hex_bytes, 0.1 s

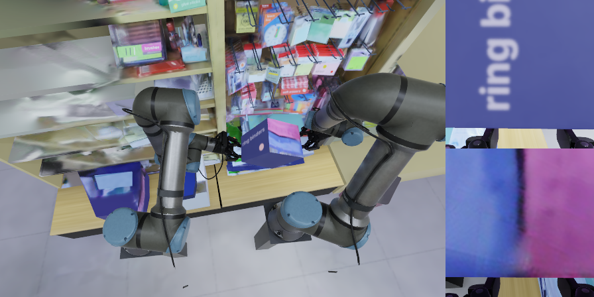R 356 1018 568, -65 76 -1, -3 -2 100, 60. L 83 1106 563, 91 42 -2, -2 -2 -100, 60. Camera 1804, -2 88 47, 100 2 0

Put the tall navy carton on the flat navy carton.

8397FC80C8037F17FC4FF7F58107CC80580D7FB4FF
